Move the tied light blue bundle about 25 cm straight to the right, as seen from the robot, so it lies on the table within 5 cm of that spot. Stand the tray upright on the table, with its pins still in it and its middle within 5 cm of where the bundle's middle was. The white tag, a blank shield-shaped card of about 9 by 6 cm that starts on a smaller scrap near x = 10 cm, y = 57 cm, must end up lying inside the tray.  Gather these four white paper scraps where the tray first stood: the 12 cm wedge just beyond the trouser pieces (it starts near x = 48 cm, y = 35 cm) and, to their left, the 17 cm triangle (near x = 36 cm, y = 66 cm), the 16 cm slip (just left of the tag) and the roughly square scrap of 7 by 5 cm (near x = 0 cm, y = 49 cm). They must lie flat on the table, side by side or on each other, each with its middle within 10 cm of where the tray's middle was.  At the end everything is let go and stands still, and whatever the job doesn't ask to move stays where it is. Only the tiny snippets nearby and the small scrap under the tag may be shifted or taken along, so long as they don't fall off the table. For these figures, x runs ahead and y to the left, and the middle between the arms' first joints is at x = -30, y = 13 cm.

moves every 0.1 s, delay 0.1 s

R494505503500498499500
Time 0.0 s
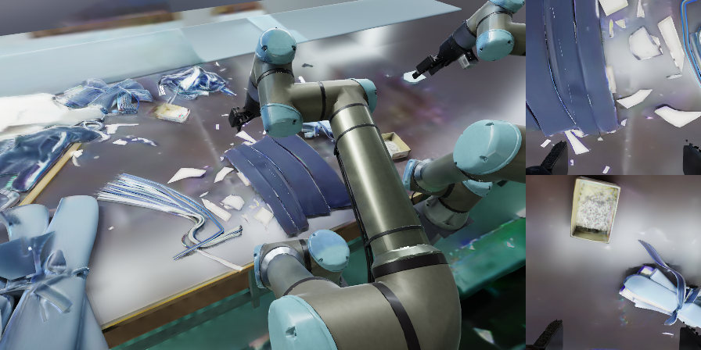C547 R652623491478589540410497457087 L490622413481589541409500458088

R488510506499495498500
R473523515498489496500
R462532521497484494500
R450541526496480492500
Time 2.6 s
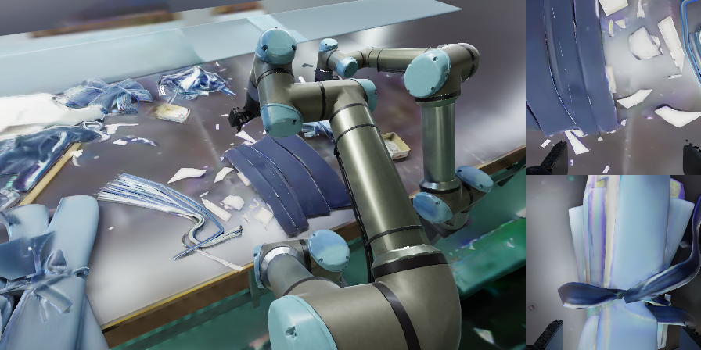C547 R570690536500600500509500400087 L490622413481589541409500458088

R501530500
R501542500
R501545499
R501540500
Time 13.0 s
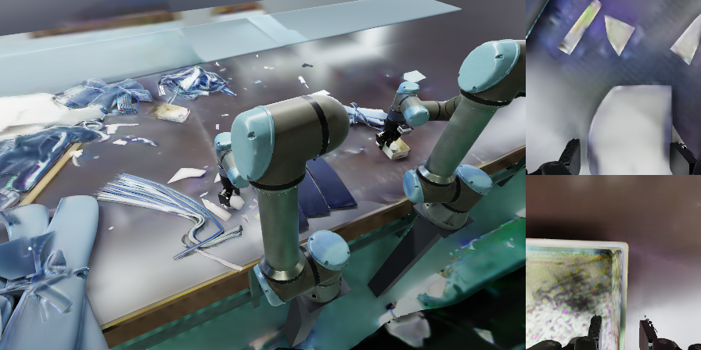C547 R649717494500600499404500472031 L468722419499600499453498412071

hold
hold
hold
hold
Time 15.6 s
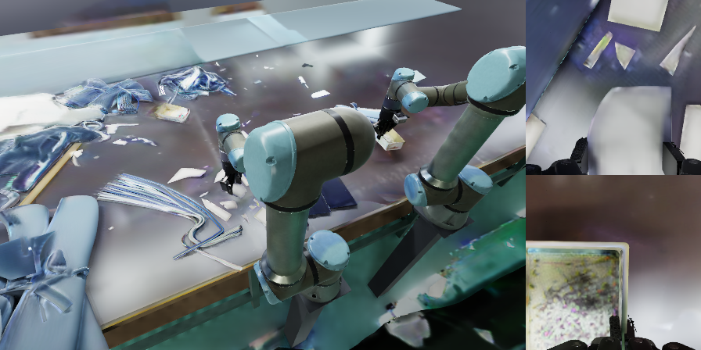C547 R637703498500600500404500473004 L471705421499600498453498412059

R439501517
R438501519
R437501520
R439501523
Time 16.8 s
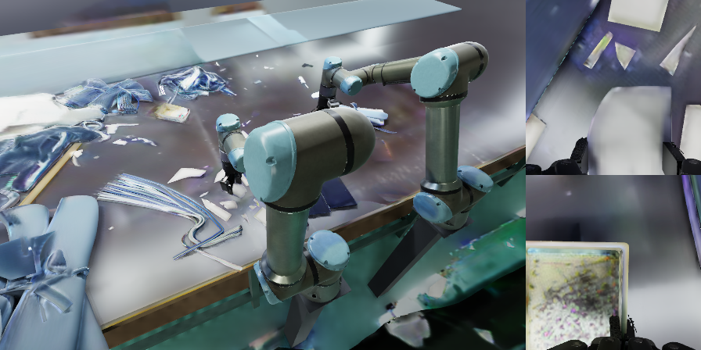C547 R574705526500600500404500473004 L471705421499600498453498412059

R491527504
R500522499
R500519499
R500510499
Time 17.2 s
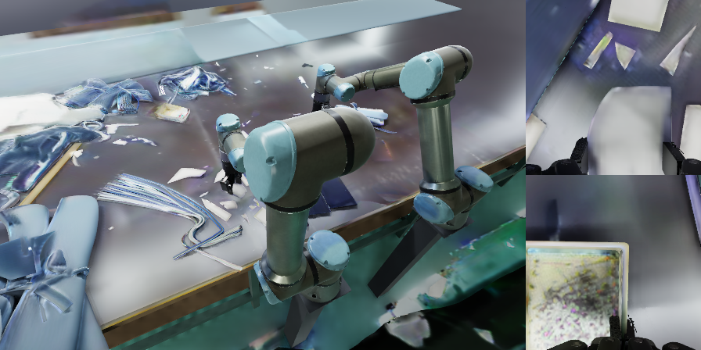C547 R571713528500600500404500473004 L471705421499600498453498412059

R500507499
R500504498
R500504498
R500503498
R500503499
R501503499
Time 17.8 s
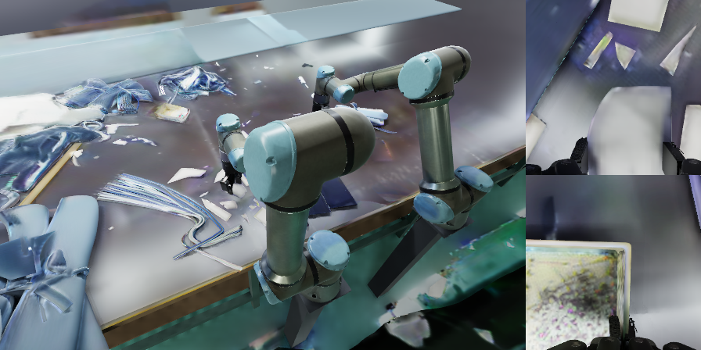C547 R571715528500600500404500473004 L471705421499600498453498412059

R501502499
hold
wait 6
R500501499500500500527 L500500500500500500460
R500501499500500500527
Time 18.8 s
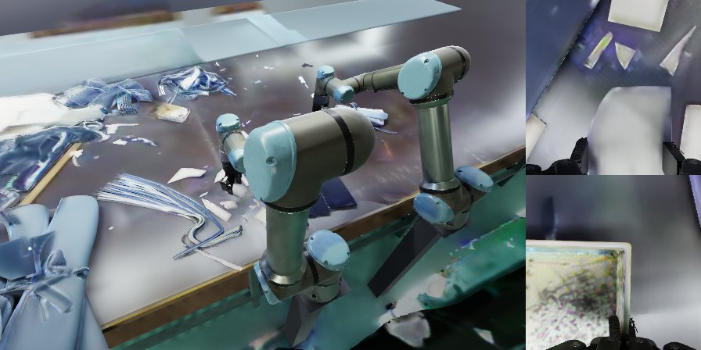C547 R571715528500600500404500473005 L471705421499600498453498412059

R500501500500500500527 L506498506500502500490
R500500500500500500514 L511496511
R500491500 L526491527500506500490
R500482500 L537488538500508499490
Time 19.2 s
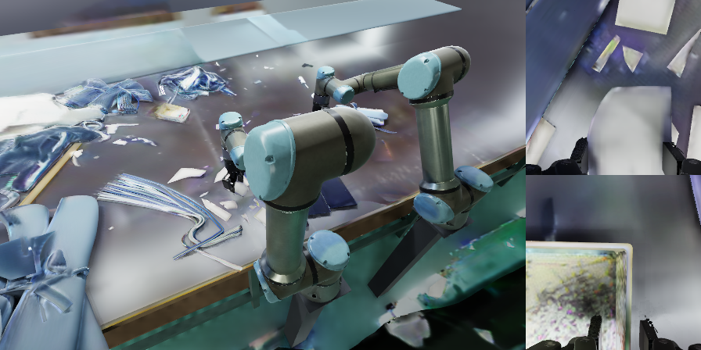C547 R571716527500600499404500473032 L474704423499600498451498413059

R500456501 L548485550500511499490
R501438500 L550486551500510500490
R505423496 L552488553500511500490
R510422491502499501500 L552489553500511500490
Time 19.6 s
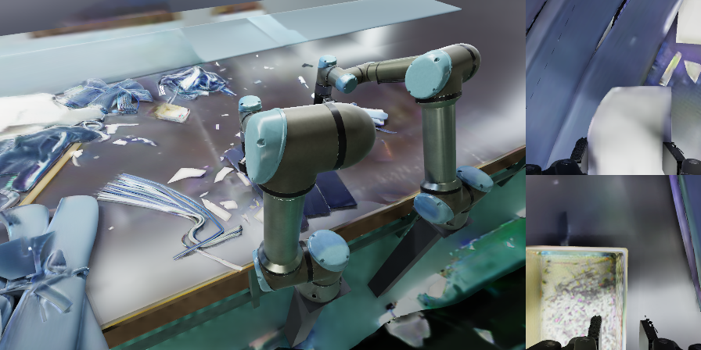C547 R571700527501600499404500473032 L491699441499600499441499419059

R517422485503498501500 L551492554500511500490
R522424480503497501500 L553494554500511500490
R526427475503497501500 L552497553499511500490
R528430473503497501500 L553498553499511500490
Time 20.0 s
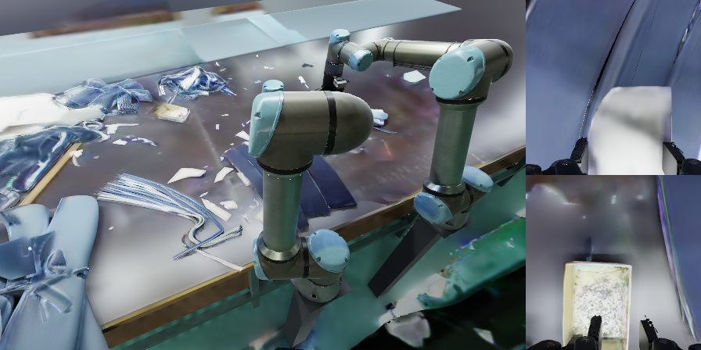C547 R577672521500600502405500470032 L510695461499600499430499429059

R529431472503497501500 L553501554500511500490
R530430472503496501500 L553503554500511500490
R529430472503496501500 L552504554500511500490
R529429473503497502500 L553504554499511500490
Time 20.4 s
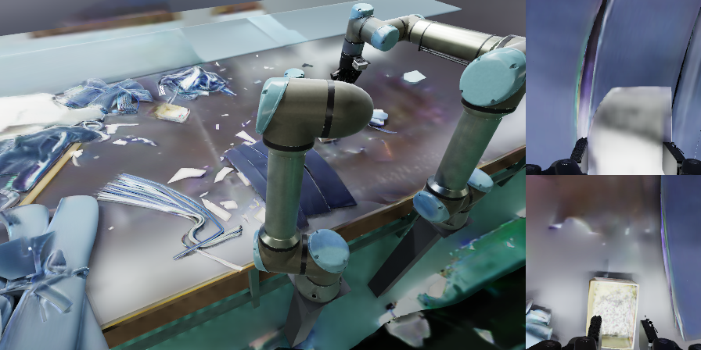C547 R588648510498600505406500466032 L530695480499600500421499439059

R529430473503497502500 L553504554500511499490
R529429472503497502500 L553505554500511499490
R528429472503496501500 L552506553500511500490
R528429472503497501500 L553507554499511500490
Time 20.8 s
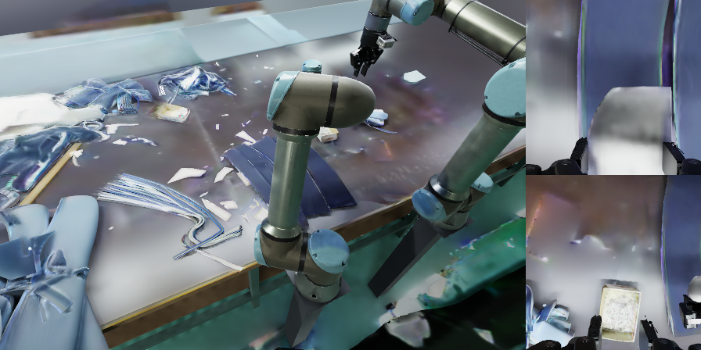C547 R598622500496600508407499462032 L550695500500600500413500451059

R528433473503497501500 L552510553500511500490
R527436474503497501500 L551512554500511500490
R520453481502498501500 L549515550500511500490
R513466487502499501500 L547516548499511500490
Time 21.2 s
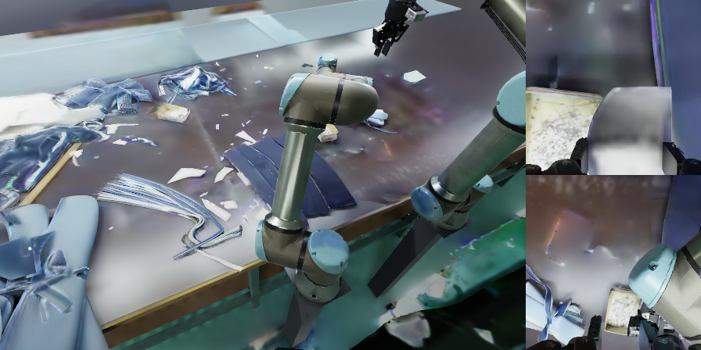C547 R608599491495599511409500458032 L569698520500600500407500464059

R506485494 L534515534499508500490
R503492497 L523511523500505500490
L509507509
L504504503
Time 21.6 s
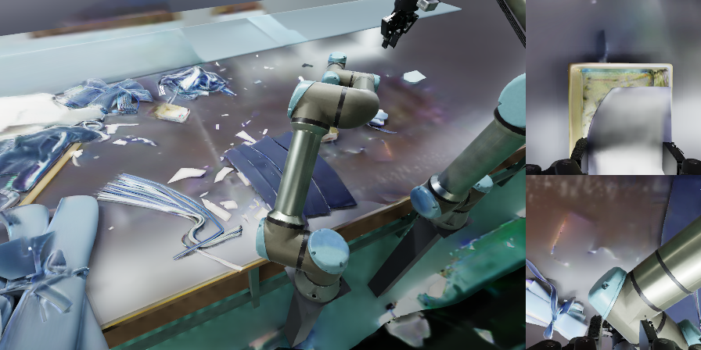C547 R610593488494599512409500458032 L581702532500600500404500472059

L499503500
L499503500
L499502500
L499502500
L499502500
L499502500
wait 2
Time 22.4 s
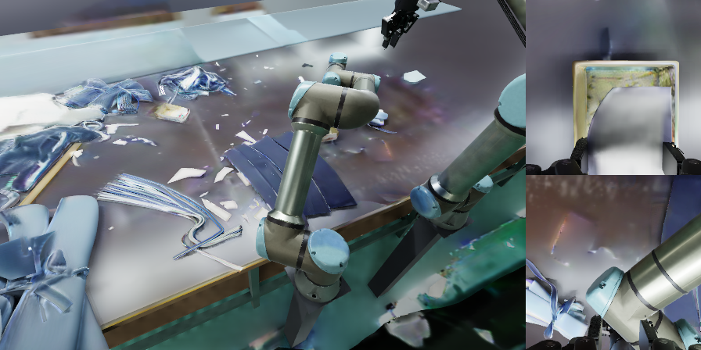C547 R610593488494599513409500458032 L582702532500600500404500473059

hold
L499506500500499500490
L498511500500498500490
L498516500
L499517500
L499518500
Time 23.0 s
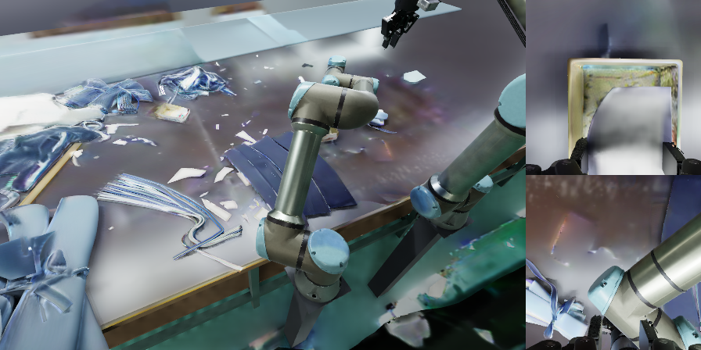C547 R610593488494599513409500458032 L581707532500600500404500471059

L500518500
L500516499
L500515499
L500509500
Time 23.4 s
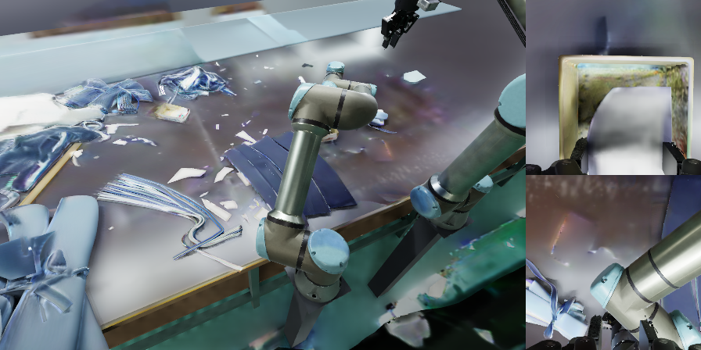C547 R610593488494599513409500458032 L581713532500600500404500471059

L500504500
hold
hold
hold
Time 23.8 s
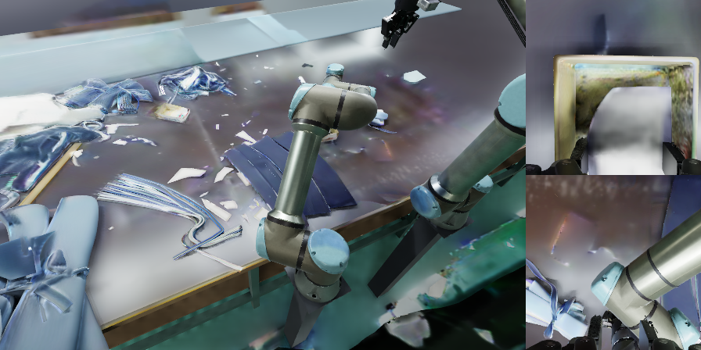C547 R610593488494599513409500458032 L581715532500600500404500471059

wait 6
L501499500500500500514
L501499500500500500505
L500499500500500500505
hold
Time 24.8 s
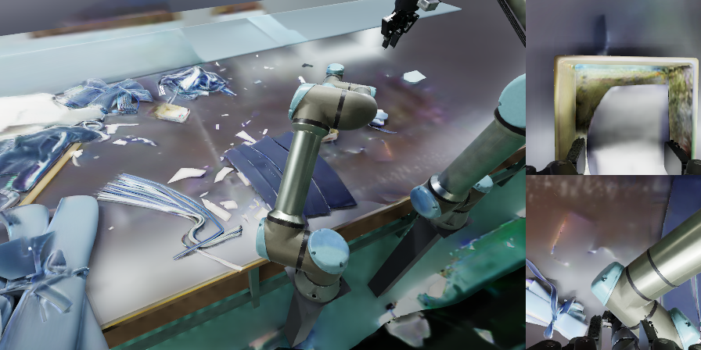C547 R610593488494599513409500458032 L581715532500600500404500471064

L500490501
L500482501
L499462500
L497450500
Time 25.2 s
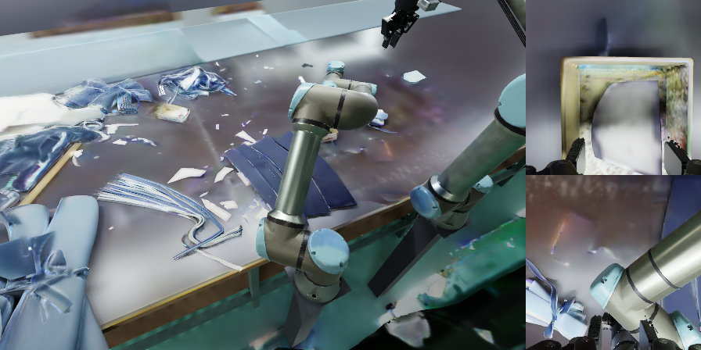C547 R610593488494599513409500458032 L581710532500600500404500471063

L473455498500497500500
L450470496500494500500
L428488493500492500500
L424495492500492500500
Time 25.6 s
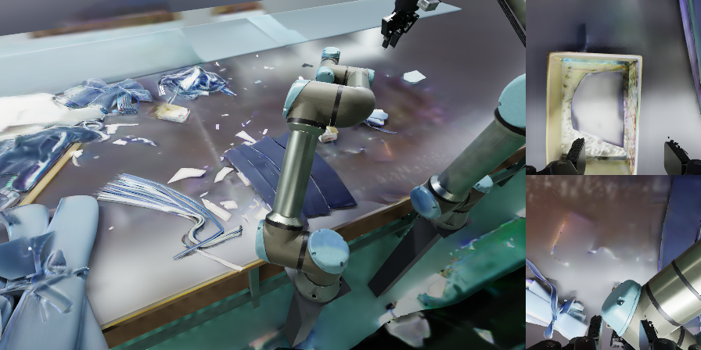C547 R610593488494599513409500458032 L570696532500600500406500467063

L420501492500492500500
L421500492499492500500
L421502492499491500500
L421503492500491500500
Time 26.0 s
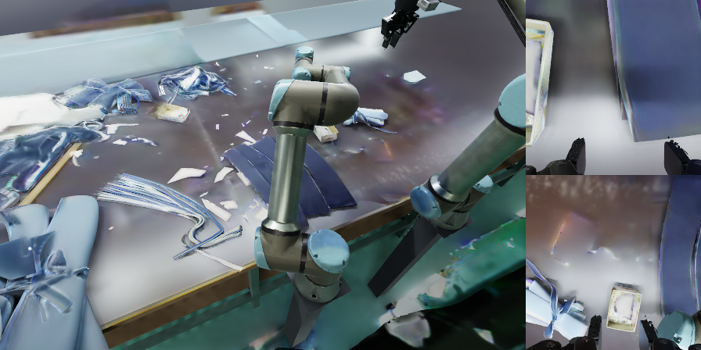C547 R610593488494599512409500458032 L541695529500600500410500457063

L421503492500491500500
L421503492500492500500
L421503492500492500500
L421506492500492500500
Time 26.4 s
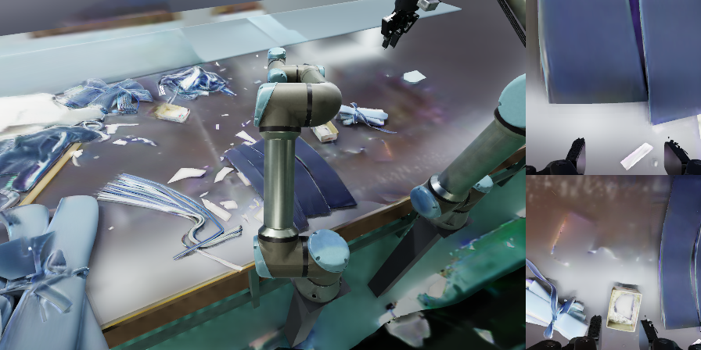C547 R610593488494599512409500458032 L512695527500600500415500447063

L424506493500492500500
L428506493499492500500
L447506494499494500500
L463505496499496500500
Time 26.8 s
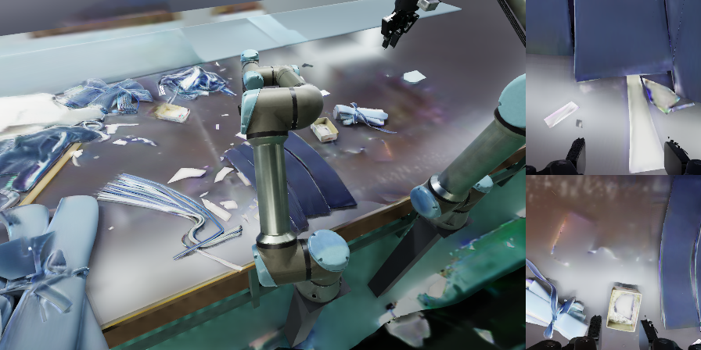C547 R610593488494599512409500458032 L485696524500600500421500439063

L484504498
L493503499
L500503499
L500503500
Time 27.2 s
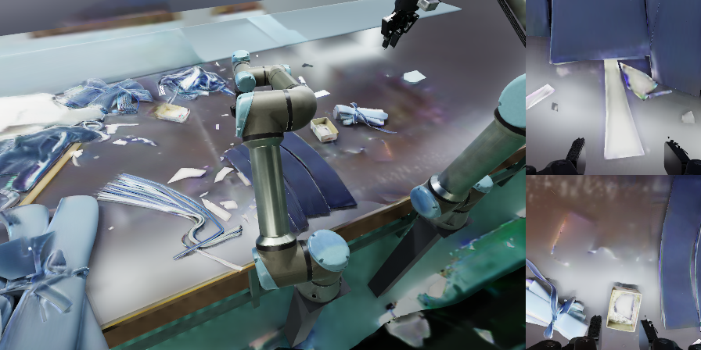C547 R610593488494599512409500458032 L478697524500600500422500437063

L500503500
L500503500
L500502499
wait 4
L501508499500500500481
L502516498500500500481
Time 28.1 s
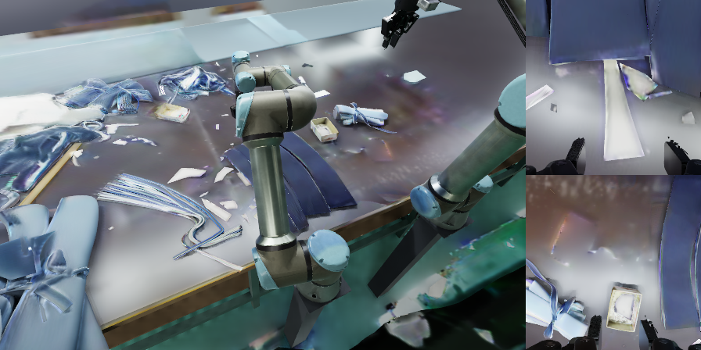C547 R610593488494599512409500458032 L478697524500600500422500437063

L504532496500500500482
L506543494
L505548495
L503544497
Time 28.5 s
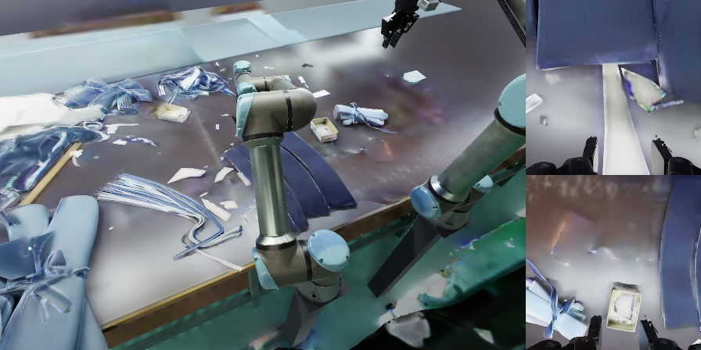C547 R610593488494599512409500458032 L479709522500600500422500437044

L501531499
L501521499
L501512500
L500511500
